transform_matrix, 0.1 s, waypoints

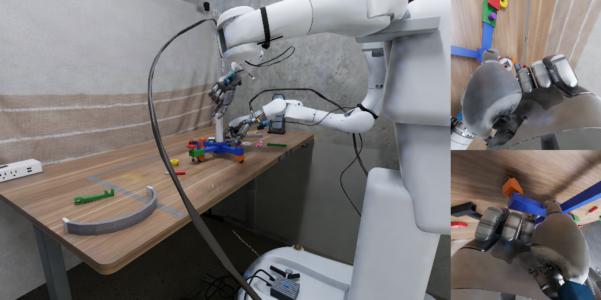R 547 -40 48, 10 44 -89, -98 21 0, 24, tips -48 -146 233, -46 -178 233, -20 -142 134, 1 -143 131, 21 -149 123. L 572 34 192, 32 54 -78, 86 -51 1, 46, tips -69 138 220, -69 195 221, -32 149 122, -11 151 120, 9 157 112. Camera -16 916 329, 50 -82 -27, -85 -52 0
right matrix: -0.184 -0.978 0.097 0.547 -0.873 0.208 0.441 -0.040 -0.452 -0.004 -0.892 0.048; gripper: 0.024; thumb: -0.048 -0.146 0.233; index: -0.046 -0.178 0.233; middle: -0.020 -0.142 0.134; ring: 0.001 -0.143 0.131; little: 0.021 -0.149 0.123
left matrix: 0.390 0.863 0.322 0.572 0.672 -0.505 0.541 0.034 0.630 0.005 -0.777 0.192; gripper: 0.046; thumb: -0.069 0.138 0.220; index: -0.069 0.195 0.221; middle: -0.032 0.149 0.122; ring: -0.011 0.151 0.120; little: 0.009 0.157 0.112

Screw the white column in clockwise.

right matrix: -0.183 -0.978 0.096 0.546 -0.875 0.207 0.437 -0.039 -0.448 -0.004 -0.894 0.047; gripper: 0.000; thumb: -0.048 -0.145 0.233; index: -0.046 -0.177 0.233
left matrix: 0.259 0.943 0.208 0.564 0.743 -0.332 0.580 0.027 0.616 0.004 -0.787 0.188; gripper: 0.047
